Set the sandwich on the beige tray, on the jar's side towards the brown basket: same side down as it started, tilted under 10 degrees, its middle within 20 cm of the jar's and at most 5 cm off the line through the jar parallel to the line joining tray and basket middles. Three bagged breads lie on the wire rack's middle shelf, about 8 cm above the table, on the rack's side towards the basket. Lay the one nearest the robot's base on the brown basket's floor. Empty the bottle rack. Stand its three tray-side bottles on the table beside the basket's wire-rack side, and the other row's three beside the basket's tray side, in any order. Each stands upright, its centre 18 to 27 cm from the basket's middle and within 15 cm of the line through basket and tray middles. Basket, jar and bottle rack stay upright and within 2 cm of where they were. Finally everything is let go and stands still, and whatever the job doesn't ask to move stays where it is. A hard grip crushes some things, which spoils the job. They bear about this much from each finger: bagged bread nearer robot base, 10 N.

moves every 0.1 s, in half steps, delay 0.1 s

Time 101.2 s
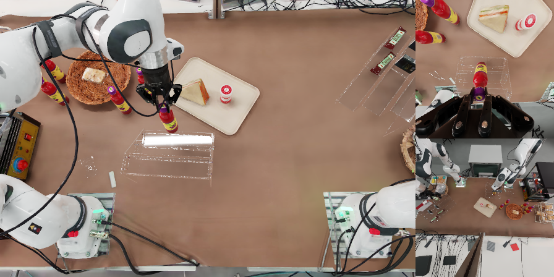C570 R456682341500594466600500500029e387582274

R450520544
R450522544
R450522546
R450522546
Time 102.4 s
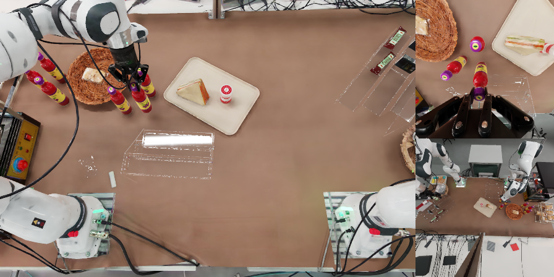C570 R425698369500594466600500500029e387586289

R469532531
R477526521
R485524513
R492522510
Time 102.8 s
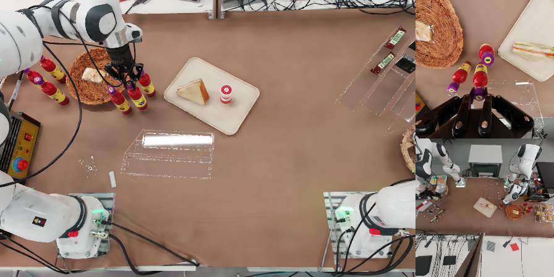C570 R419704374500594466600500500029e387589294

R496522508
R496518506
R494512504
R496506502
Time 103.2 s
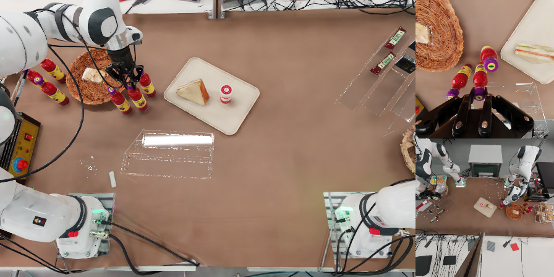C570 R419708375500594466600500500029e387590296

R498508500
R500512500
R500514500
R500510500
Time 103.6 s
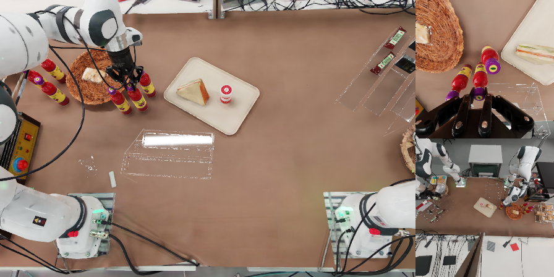C570 R418711375500594466600500500029e387590297

hold
hold
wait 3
R500502500500500500529
R500502500500500500529
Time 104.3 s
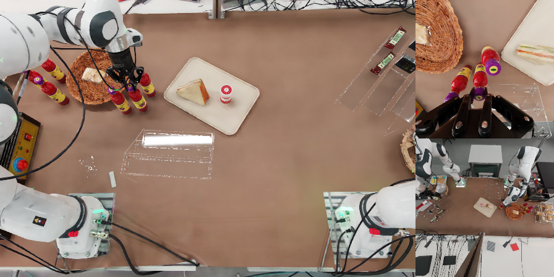C570 R418711375500594466600500500029e387590297

R500478496500500500529
R498452494500500500522
R496414488498500500512
R493398484
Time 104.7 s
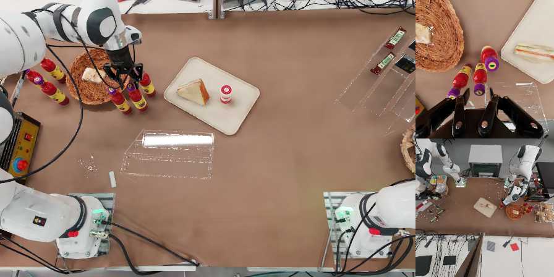C570 R418702374500594466600499499059e386588294

R494422488
R496452492
R498488498
R500496500
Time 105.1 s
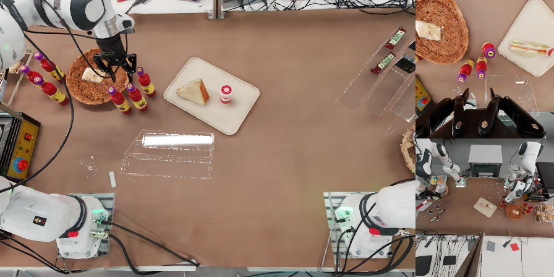C570 R417691373500594466600499499058e385586289

hold
hold
hold
hold
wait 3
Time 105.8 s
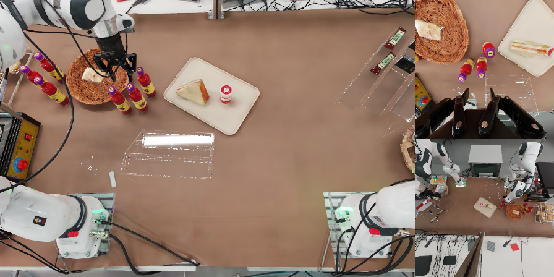C570 R417691373500594465600500500058e385586289

hold
hold
hold
hold
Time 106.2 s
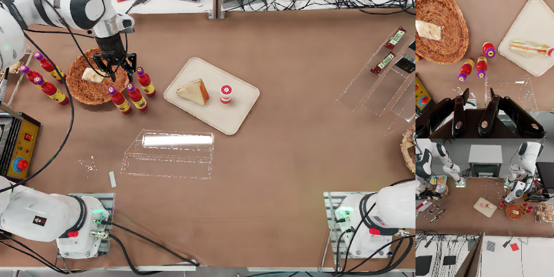C570 R417691373500594465600500500058e385586289

hold
hold
hold
hold
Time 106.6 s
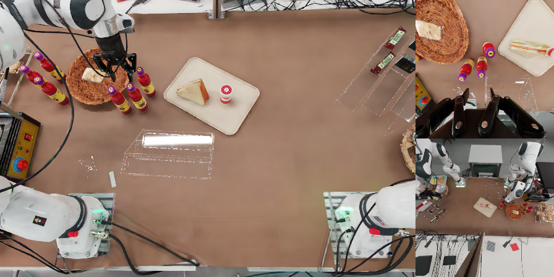C570 R417691373500594465600500500058e385586289

hold
hold
hold
hold
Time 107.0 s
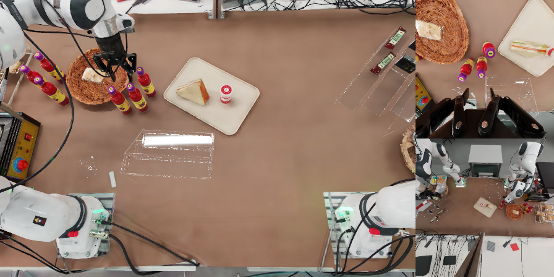C570 R417691373500594465600500500058e385586289

done
